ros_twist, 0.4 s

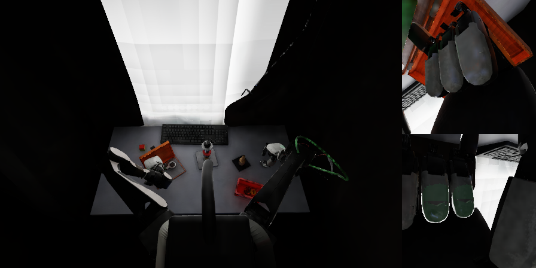R 397 -361 53, 1 69 -73, -100 1 0, 48, tips 36 107 77, 40 35 87, 18 74 8, 34 71 -5, 48 69 -18. L 316 273 18, 25 -32 -91, 79 62 -1, 17, tips 30 -90 87, 32 -50 93, 16 -73 20, 28 -76 2, 48 -71 -4. Camera -169 15 1170, 55 1 -83, 2 -100 0

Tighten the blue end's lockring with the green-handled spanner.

right_twist: {linear: {x: -0.002, y: -0.011, z: -0.017}, angular: {x: -0.03, y: -0.02, z: -0.04}}
right_gripper: {position: 0.047}
right_thumb: {thumb_x: 0.000, thumb_y: 0.000, thumb_z: 0.000}
right_index: {index_x: 0.000, index_y: 0.000, index_z: 0.000}
right_middle: {middle_x: 0.000, middle_y: 0.000, middle_z: 0.000}
right_ring: {ring_x: 0.000, ring_y: 0.000, ring_z: 0.000}
right_little: {little_x: 0.000, little_y: 0.000, little_z: 0.000}
left_twist: {linear: {x: 0.002, y: 0.002, z: 0.001}, angular: {x: 0.01, y: 0.00, z: 0.01}}
left_gripper: {position: 0.000}
left_thumb: {thumb_x: 0.000, thumb_y: 0.000, thumb_z: 0.000}
left_index: {index_x: 0.000, index_y: 0.000, index_z: 0.000}
left_middle: {middle_x: 0.000, middle_y: 0.000, middle_z: 0.000}
left_ring: {ring_x: 0.000, ring_y: 0.000, ring_z: 0.000}
left_little: {little_x: 0.000, little_y: 0.000, little_z: 0.000}
